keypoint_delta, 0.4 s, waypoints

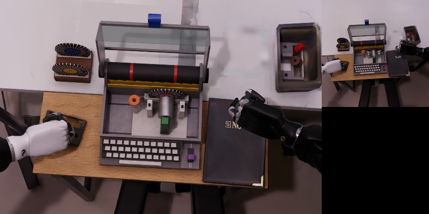R 190 1116 346, -20 78 59, -97 -24 -1, 22, tips -28 93 160, -33 138 175, -34 100 113, -51 109 108, -69 116 101. L -255 1205 309, -8 74 67, 100 9 2, 37, tips -11 106 153, -10 170 148, 8 124 97, 22 122 94, 44 125 93. Camera 1267, 0 96 28, 100 0 0

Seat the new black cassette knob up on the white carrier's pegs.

R456492435478492510470502475t500500500i500500500m500500500 L465499512553520450548521493t500500500i500500500
